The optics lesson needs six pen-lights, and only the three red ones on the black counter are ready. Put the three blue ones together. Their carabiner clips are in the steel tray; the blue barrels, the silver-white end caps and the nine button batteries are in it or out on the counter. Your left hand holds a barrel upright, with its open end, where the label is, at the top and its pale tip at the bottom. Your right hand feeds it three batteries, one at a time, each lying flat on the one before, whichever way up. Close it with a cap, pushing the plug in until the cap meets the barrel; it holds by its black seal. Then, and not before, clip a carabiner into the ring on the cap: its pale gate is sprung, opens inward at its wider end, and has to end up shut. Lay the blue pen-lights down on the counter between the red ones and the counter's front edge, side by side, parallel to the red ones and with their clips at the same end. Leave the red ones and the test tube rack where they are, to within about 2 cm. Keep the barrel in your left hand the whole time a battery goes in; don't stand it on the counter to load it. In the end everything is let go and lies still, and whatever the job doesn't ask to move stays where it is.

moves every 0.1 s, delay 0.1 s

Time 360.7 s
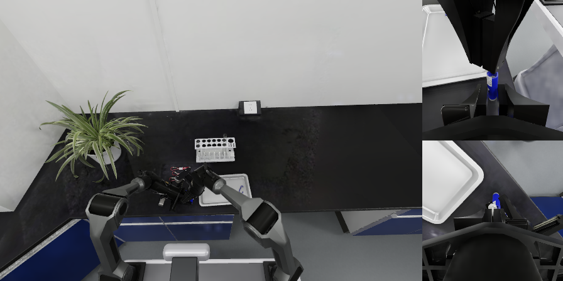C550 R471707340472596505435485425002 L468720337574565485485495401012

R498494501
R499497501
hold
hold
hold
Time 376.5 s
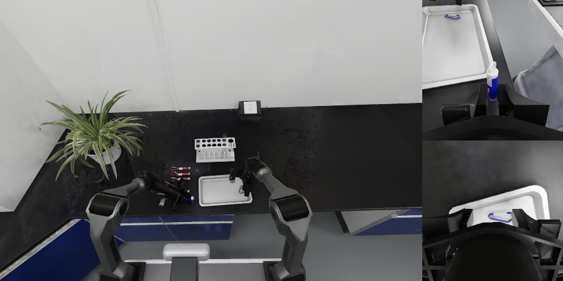C550 R536721358497600507476506403055 L469720337575565485484495401012

R504502500
R503501500
R503500499
R503500499
hold
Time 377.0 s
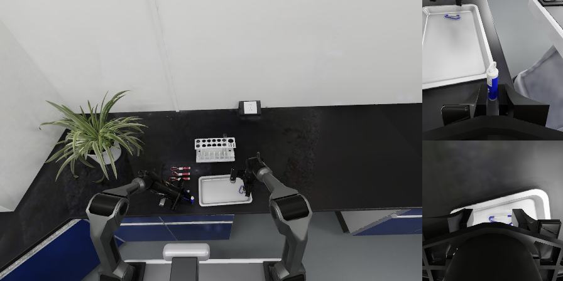C550 R537722358497600507477506403055 L469720337575565485484495401012

hold
hold
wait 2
R491505499498500500500
R483509498497500499500
R478511498496500499500
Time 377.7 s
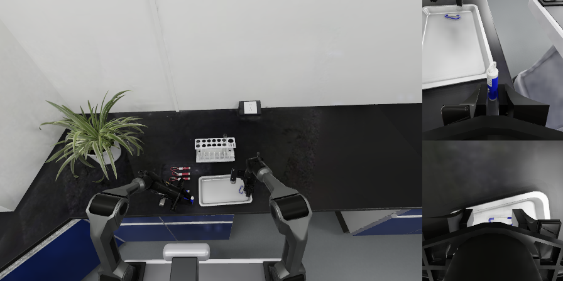C550 R537723358498600506478505403055 L469720337575565485484495401012

R476510498497501499500
R484509498497501500500
R491508498497501500500
R495504500
R496500501
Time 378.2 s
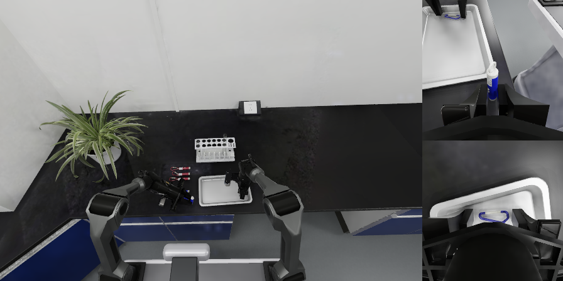C550 R532728357499600501478501402055 L469720337575565485484495401012

R496498501
R496498501
R496498501
R496498501
R497498500
R497499500
